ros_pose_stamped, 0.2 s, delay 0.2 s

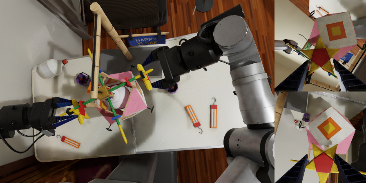R 404 -122 344, -17 81 -55, -95 -30 -14, 65. L 285 130 357, 10 -92 -38, 74 33 -59, 62. Camera 284 -201 903, 11 19 -98, 0 -98 -19
right_pose: {position: {x: 0.4038, y: -0.1221, z: 0.3443}, orientation: {x: -0.729, y: 0.496, z: 0.341, w: 0.326}}
right_gripper: {position: 0.0649}
left_pose: {position: {x: 0.2853, y: 0.1299, z: 0.3569}, orientation: {x: 0.315, y: 0.770, z: -0.488, w: 0.264}}
left_gripper: {position: 0.0616}

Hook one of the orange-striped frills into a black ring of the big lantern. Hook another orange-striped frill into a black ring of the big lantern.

right_pose: {position: {x: 0.4116, y: -0.1510, z: 0.3433}, orientation: {x: -0.730, y: 0.495, z: 0.341, w: 0.326}}
right_gripper: {position: 0.0655}
left_pose: {position: {x: 0.2820, y: 0.1593, z: 0.3703}, orientation: {x: 0.315, y: 0.770, z: -0.488, w: 0.264}}
left_gripper: {position: 0.0630}
